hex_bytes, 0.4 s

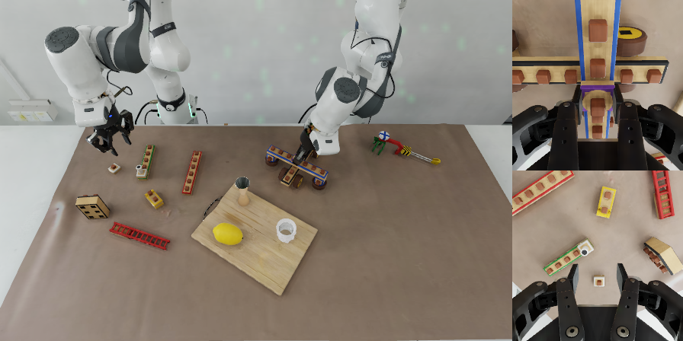R -399 678 581, 0 100 0, -56 0 -83, 50. L 148 797 632, -22 97 13, -53 -1 -85, 31. Camera 897, 0 81 59, 100 -1 0

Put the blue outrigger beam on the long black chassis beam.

8008008008008008006D780580180F800800800FFE
